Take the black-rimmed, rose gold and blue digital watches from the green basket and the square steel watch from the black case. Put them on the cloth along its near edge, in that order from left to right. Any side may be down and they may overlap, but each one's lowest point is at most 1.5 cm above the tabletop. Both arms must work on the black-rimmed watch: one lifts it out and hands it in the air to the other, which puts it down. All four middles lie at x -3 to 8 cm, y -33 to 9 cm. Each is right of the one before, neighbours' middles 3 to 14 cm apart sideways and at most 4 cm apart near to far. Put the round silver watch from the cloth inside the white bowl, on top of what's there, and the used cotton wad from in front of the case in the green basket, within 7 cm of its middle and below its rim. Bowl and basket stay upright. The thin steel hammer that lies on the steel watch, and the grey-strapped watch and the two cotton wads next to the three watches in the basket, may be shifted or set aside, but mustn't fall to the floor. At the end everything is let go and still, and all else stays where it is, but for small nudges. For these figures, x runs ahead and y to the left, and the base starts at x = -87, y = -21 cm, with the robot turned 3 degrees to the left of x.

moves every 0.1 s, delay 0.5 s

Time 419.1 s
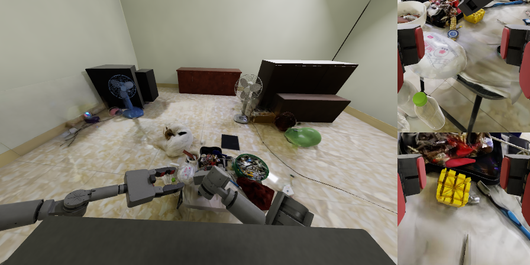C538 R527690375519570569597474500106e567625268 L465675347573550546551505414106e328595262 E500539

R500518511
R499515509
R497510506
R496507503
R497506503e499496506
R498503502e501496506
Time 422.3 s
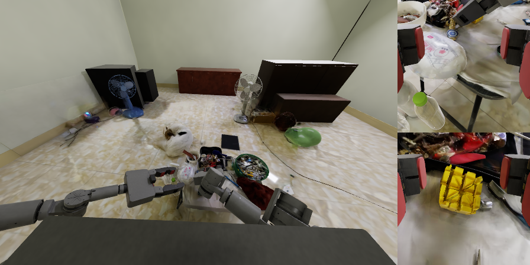C538 R526701381518569570597475500106e567624270 L465675347573550546551505414106e328595262 E500539

hold
hold
hold
R500494500
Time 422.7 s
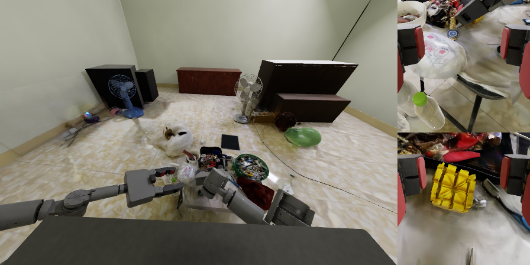C538 R529701380518569570597475500106e570625270 L465675347573550546551505414106e328595262 E500539

R500488500
R500482498
R500477497
R503467493
R505458489
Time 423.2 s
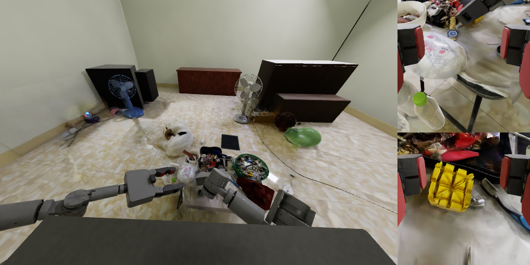C538 R529701380518569570597474500106e570626270 L465675347573550546551505414106e328595262 E500539

R522459486500498502500
R538463485501495504500
R553470484501495504500e555522485
R556473482500495505500e554520478
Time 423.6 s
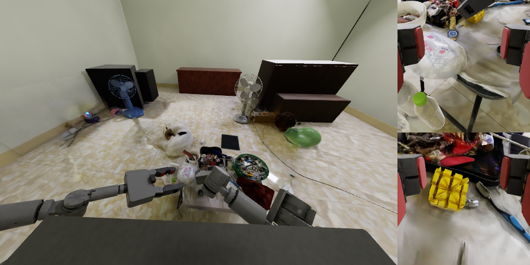C538 R529693378518569570597474501106e572626271 L465675347573550546551505414106e328595262 E500539

R558476483500495505500
R559480483500494505500
R561485484501494505500e558508463
R560490486497494504500e516505436
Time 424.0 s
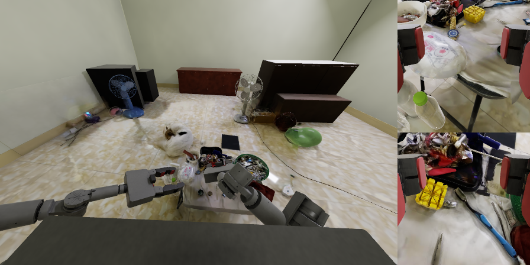C538 R539676372512569572597478505106e584629270 L465675347573550546551505414106e328595262 E500539

R535497490498497502500
R510498492502501502500 L500498500
R524497488502498503500e501478433
R550495484501495504500e521471427 L499503500
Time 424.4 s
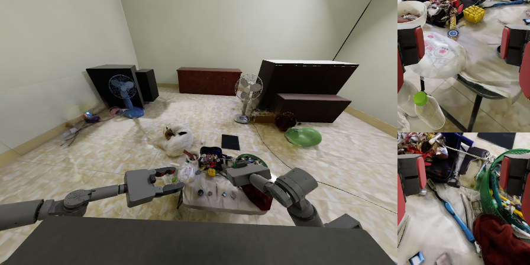C538 R562666364500569573598486514106e606635259 L465675347573550546551505414106e328595262 E500539

R561496482501495504500 L499505500
R561497482501495505500 L499508499
R559498482501495505500 L498510500
R561497483500495504500e541466463 L499509500
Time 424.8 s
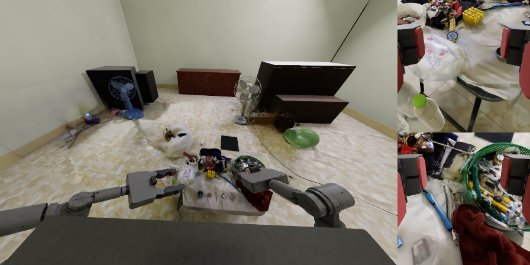C539 R574669360493569572597490520106e613636236 L464678346573550547552504415106e331599256 E500539

R554497484500495504500e527472474 L500506500
R545496487501495504500 L500503500
R533496491501498503500
R519498494500499502500
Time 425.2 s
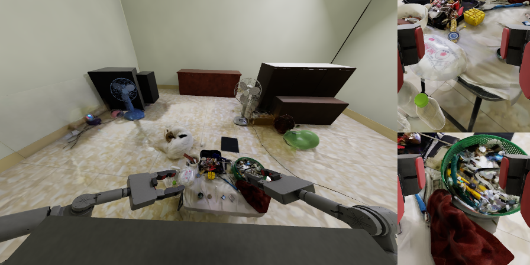C537 R604665354484567573597495525106e632621213 L469675349573550546551504414106e336595259 E500539

R509499498
R503500499
hold
hold
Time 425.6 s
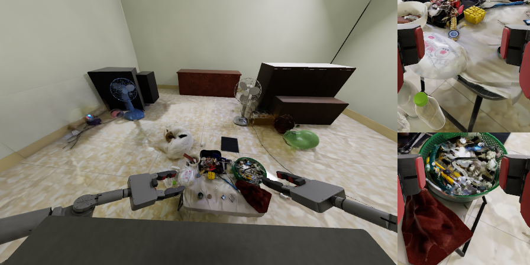C537 R627664347477565573595499531106e644610201 L469676350573550546551504414106e337596258 E500539

hold
hold
hold
hold
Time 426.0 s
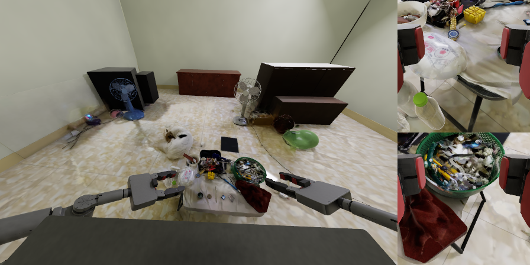C537 R629664346475565572595500532106e645608200 L469677349573550546551504414106e337596258 E500539

hold
hold
hold
hold
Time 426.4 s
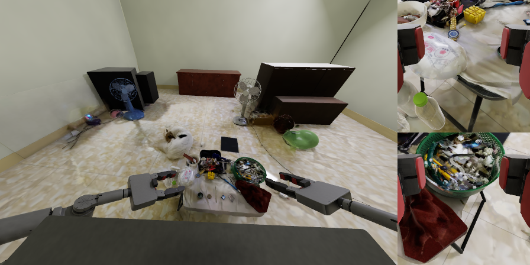C537 R629664346475565572595500532106e645608200 L469677350573550546551504414106e337596258 E500539

hold
hold
hold
hold
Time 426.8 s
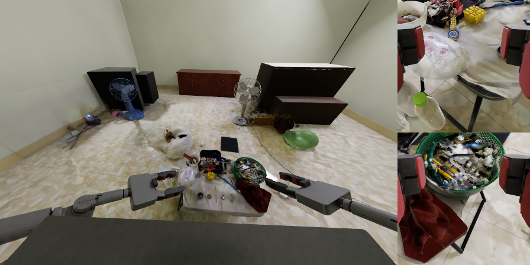C537 R629664346475565572595500532106e645608200 L469677350573550546551504414106e337596258 E500539

done
